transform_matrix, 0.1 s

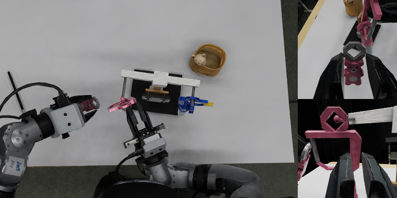R 252 33 188, 89 34 30, 39 -92 -11, 13. L 251 126 200, 45 -71 -54, -89 -34 -30, 28. Camera 109 0 1028, 18 0 -98, -1 -100 0
right matrix: -0.238 0.386 0.891 0.252 -0.215 -0.916 0.340 0.033 0.947 -0.111 0.301 0.188; gripper: 0.013
left matrix: -0.031 -0.892 0.450 0.251 -0.616 -0.338 -0.712 0.126 0.787 -0.300 -0.539 0.200; gripper: 0.028

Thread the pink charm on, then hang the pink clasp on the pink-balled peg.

right matrix: -0.236 0.387 0.891 0.251 -0.216 -0.915 0.340 0.034 0.947 -0.112 0.300 0.188; gripper: 0.000
left gripper: 0.000
